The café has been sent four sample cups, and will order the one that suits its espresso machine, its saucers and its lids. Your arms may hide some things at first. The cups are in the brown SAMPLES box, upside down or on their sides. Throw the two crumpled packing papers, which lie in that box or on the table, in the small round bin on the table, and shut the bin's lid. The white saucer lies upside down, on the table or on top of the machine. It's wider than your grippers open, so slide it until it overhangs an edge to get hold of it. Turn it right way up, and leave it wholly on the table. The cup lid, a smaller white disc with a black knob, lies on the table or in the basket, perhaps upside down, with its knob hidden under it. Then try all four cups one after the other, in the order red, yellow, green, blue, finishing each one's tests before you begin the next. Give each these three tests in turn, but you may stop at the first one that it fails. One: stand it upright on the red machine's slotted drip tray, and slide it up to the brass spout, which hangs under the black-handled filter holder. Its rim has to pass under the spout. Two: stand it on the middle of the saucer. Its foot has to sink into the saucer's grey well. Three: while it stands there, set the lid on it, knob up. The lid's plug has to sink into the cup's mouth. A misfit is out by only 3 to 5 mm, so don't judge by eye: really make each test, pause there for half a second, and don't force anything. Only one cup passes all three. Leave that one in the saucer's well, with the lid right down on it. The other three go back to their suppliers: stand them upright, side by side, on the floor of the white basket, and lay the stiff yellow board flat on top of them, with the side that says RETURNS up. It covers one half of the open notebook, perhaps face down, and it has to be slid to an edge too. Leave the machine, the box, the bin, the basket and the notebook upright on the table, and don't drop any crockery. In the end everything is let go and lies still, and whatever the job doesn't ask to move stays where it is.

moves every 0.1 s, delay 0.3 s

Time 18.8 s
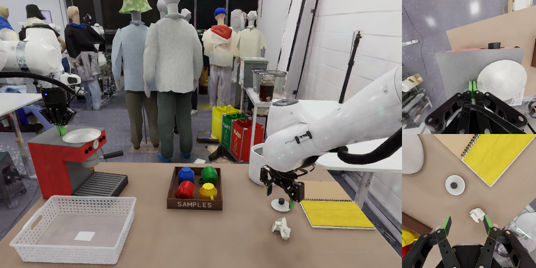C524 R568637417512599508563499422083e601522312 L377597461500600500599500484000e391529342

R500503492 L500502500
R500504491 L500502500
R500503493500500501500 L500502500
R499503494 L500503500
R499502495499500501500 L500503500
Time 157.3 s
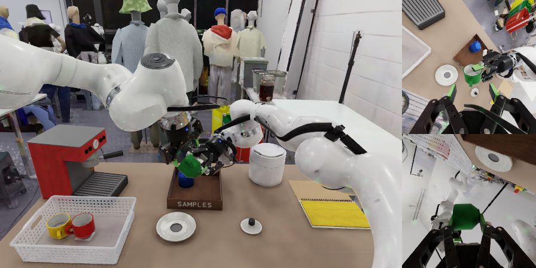C524 R494611428447505416575550456063e586583387 L492597422514588545565457563082e396523314

hold
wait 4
L503510506499501499500
L506519512498501498500
L507525516498501498500
L507521514499501498500
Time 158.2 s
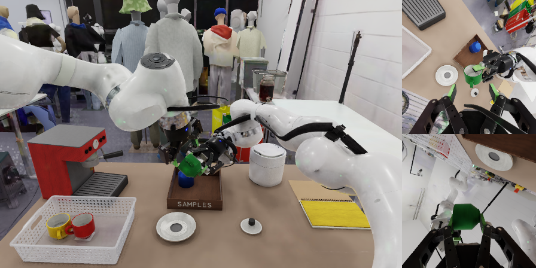C524 R495610428447505415575550456063e586583387 L491597422514588546565457563082e396523314

L504508506
L503507505
L502510505
L503513507
L502508505
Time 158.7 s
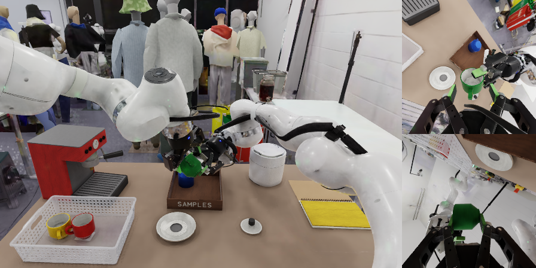C524 R495610428447505416575550456063e586583387 L493606428516588544565457563082e400523319

L502504504
L502504503
L502507504
L502508505
L502507505
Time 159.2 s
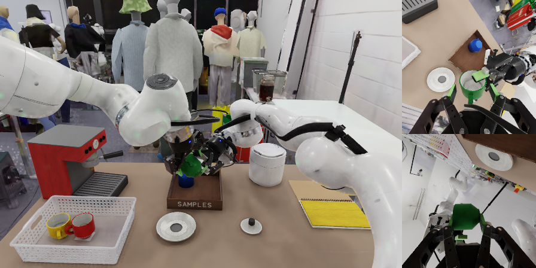C524 R495610428447505416575550456063e586583387 L494609429517588544565457563082e402524321

L502505504
L502502503500500500460
L501500502500500500460
L501500502500500500460
L500501501499500501460
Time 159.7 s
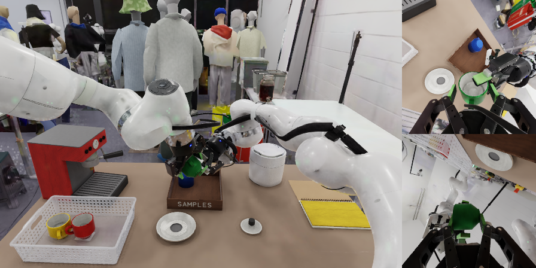C524 R495610428447505416575550456063e586583387 L495613431517589543565457563082e404524323

L500501501499500501460
L500501501500500500460
L500501501500501500460
hold
hold
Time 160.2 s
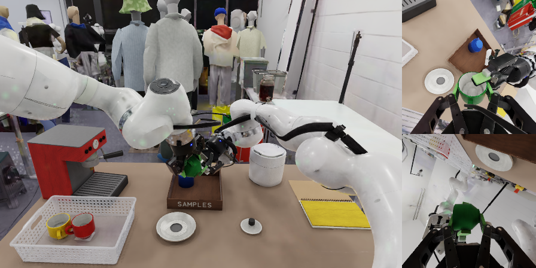C524 R495610428447505416575550456063e586583387 L495613431516589543565457563066e404524323

hold
hold
hold
hold
hold
hold
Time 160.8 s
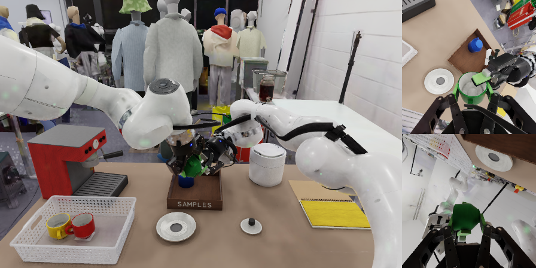C524 R495610428446505416575550456063e586583387 L495613431517589543565457563066e404524323

R500499499500500500520
R500499500500500500520
R500499500500500500520
R499503504501502499513 L501498500
R500505503 L502497499
R500503501 L501498498
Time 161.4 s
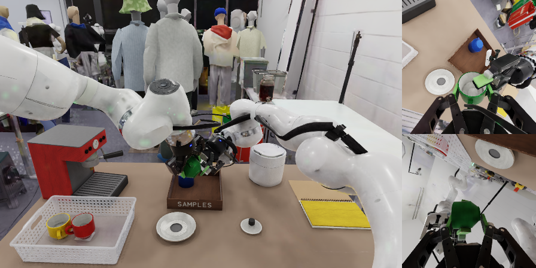C524 R495609427448505415575550456074e586583387 L495614431516589543566458562066e404525323

hold
hold
hold
hold
hold
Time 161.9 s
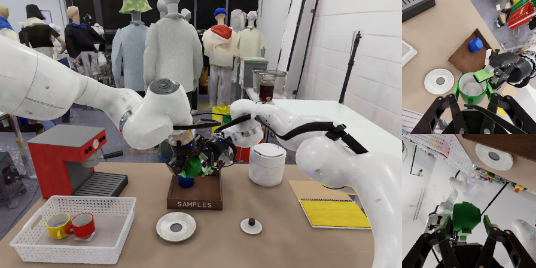C524 R495610428447505416575549456083e586583387 L495613431516589543565458563066e404524322

hold
R502499503 L493501490
R504499506 L487501481
R506499508 L479502475501499501490
R505500508 L476503477501498503490
R502500504 L474506487501496506490
L474506495501494508490
R505503497505498499463 L474506508502493511490
R511506495509497497463 L475508514502492513490
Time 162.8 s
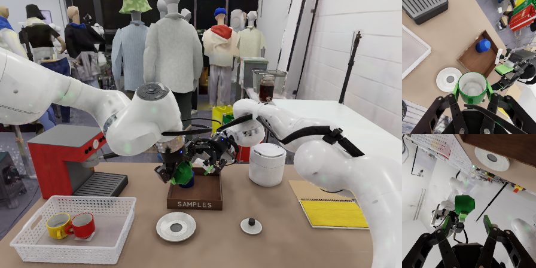C524 R497610431446505416575550455083e586585387 L486614422512589544565459564066e398523316

R517509492515495495466 L477508518503492513490
R520510491517494495476 L477508518503492513490
R521513491518494495485 L476507517503492513490
R520514490517495495494 L475506517502492513490
R521515490517495495500 L477507518502492513490
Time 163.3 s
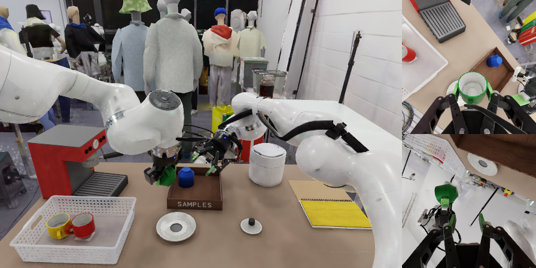C524 R500612429450518415578552465061e586581386 L474618426491588547564469570066e399523316

R521513489518495495500 L476508517502492513490
R520513490518495495500 L476507517502492513490
R520514490518495495500 L477507517502492513490
R520514490517495495500 L477507517502492513490
R520514490518495495500 L477508517502492513490
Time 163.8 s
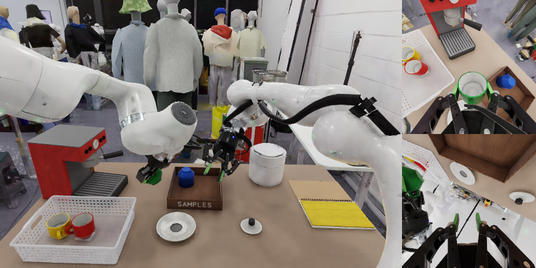C524 R512619425463552423586551493045e589558375 L459622434461579547558482579066e406525325

R521514490518495495500 L476508517502492513490
R521513490518494495500 L475507517502492514490
R520513490517494495500 L476507517502492514490
R520514491518495495500 L477507517502492513490
R520514491518495495500 L477507517502492513490
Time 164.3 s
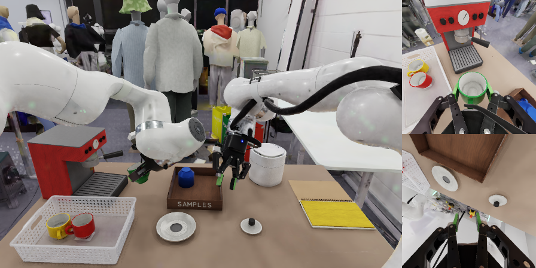C524 R523625420476577441590541517045e590539358 L445626442437566542549492587066e414530335

R521513491518495495500 L476507517502492513490
R520513491518495495500 L475509516502493513490
R519513492518495495500 L474510515502493512490
R511508493511497497500 L484506509501496507490
R508506495508498498500 L487506508501497504490
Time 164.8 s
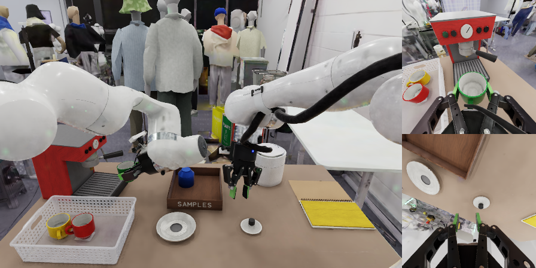C524 R534631416489594467590523537045e589528337 L432630451418547534537498593066e422538347

R508506498508498498500 L486505506501498503490
R511508497510497498500 L481508507500497505490
R507505494508498498500 L487510506500499504490
R504503497506499499500 L493506504
R503503499504499499500 L494503501
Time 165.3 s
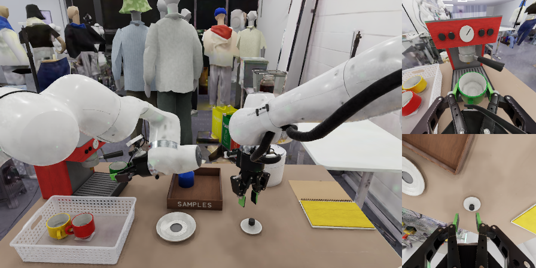C524 R541636414496599487588509546045e588524322 L422633455411536528530500595066e425543353

R502503499503499499500 L492504501
R502501498503499499500 L492505501
R502501499503499499500 L493505501
R502502498503499499500 L494504501
R501502499503499499500 L494504501
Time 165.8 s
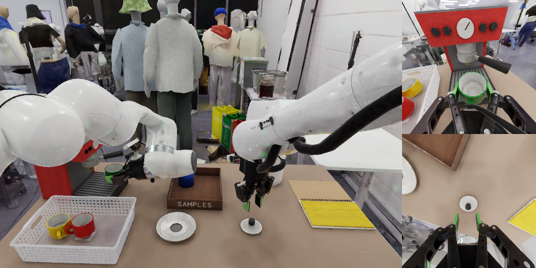C524 R544637412499600495587504549045e588523315 L418636456410534528530500596066e425545355

L496503501
L499501501
hold
R498500500
hold
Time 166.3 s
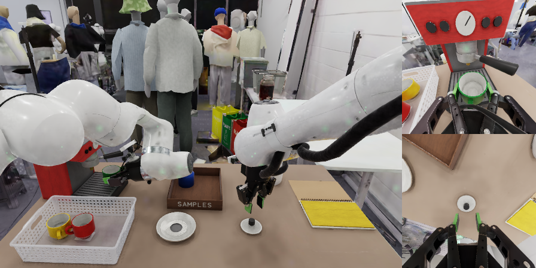C524 R545638412500600500586500550045e588523312 L415638457410534528530500595066e425545355

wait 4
L496506500500499499490
L493513500501500498490
L486512501
L481506502
L482501503
